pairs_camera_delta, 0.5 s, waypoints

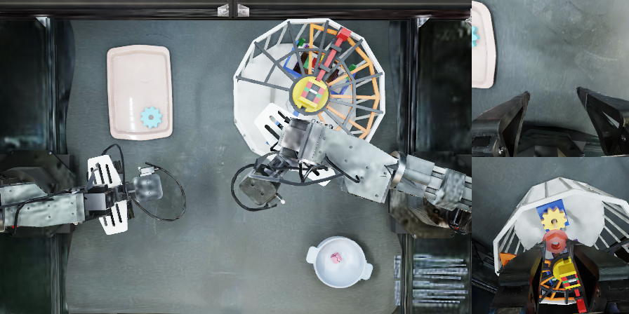R 100 -30 670, 0 -5 100, -73 -69 -3, 23. L -244 68 803, 9 -5 99, 23 97 3, 60. Camera 897, 1 3 -100

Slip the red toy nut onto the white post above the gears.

R: position x=+2 y=-11 z=+10 rotation rx=-0.3 ry=+1.3 rz=-0.4 grip=-10 | L: position x=+0 y=+0 z=+0 rotation rx=+0.0 ry=+0.1 rz=+0.0 grip=+1
